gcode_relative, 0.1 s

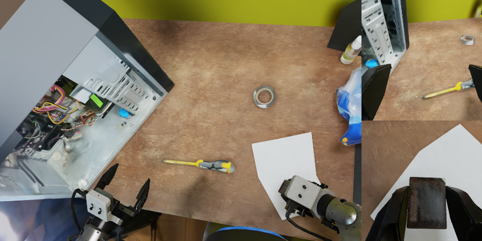R 153 -67 52, 28 64 -72, 91 -42 -2, 36. L 161 283 185, 90 -34 -28, -35 -94 3, 82. Camera 149 1 866, 19 24 -95, 6 -97 -24

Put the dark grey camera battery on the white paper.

T1 G91 G1 X1.5 Y1.4 Z-8.6 A0.2 B-0.2 C-0.1 S0.0
